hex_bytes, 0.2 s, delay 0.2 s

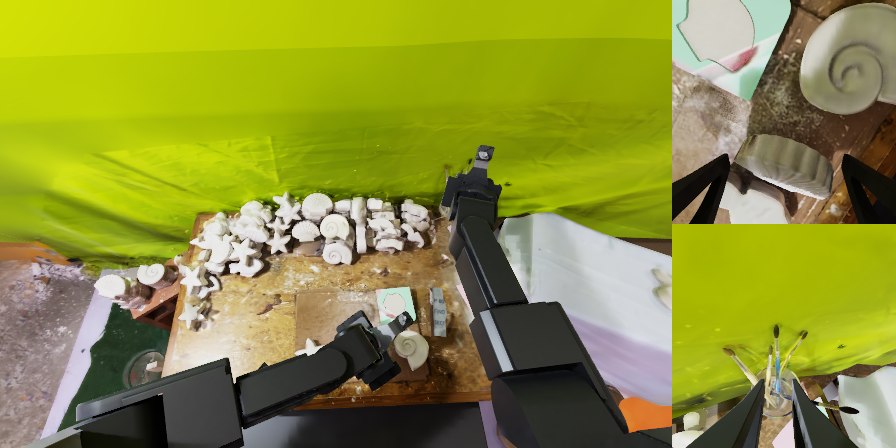R 299 542 426, 32 47 82, 94 -10 -32, 21. L 72 686 92, 26 95 17, 52 1 -85, 87. Base. Camera 727, -1 87 50, 100 1 0

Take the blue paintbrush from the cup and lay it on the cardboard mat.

800800800800800800CB77FE8127DD7F17DD8051E0800800800
